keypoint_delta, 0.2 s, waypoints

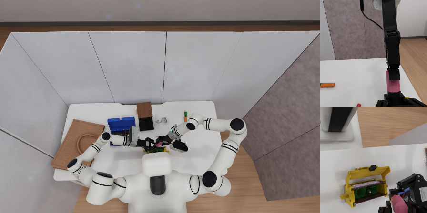R 22 1156 382, -51 86 -4, -86 -50 12, 36. L -9 1202 381, 88 47 3, 3 0 -100, 24. Camera 1395, 2 87 49, 100 -2 0

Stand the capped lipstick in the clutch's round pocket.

R500500500469483506530518497 L500500502499499524500499477
